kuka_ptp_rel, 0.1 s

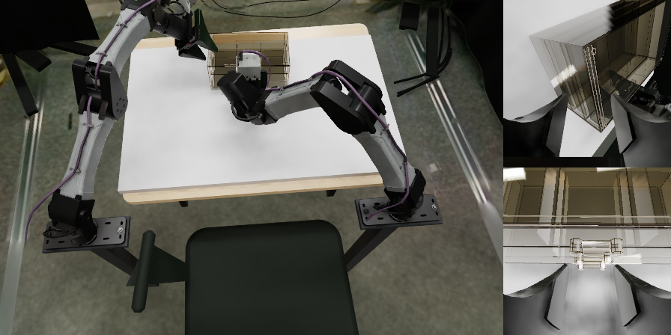R joints 54 132 82 12 51 31, 414 -40 26, 92 -6 -38, -6 -100 1, 56. L joints -21 156 153 -54 40 -25, 503 73 97, 16 -75 -65, -22 -67 71, 55. Camera -303 -6 921, 45 -2 -89, -7 -100 -1

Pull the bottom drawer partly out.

R: PTP_REL {A1 -0.07, A2 -0.05, A3 -0.02, A4 -0.08, A5 -0.15, A6 0.01}
R: GRIP(52.2)
L: GRIP(54.3)
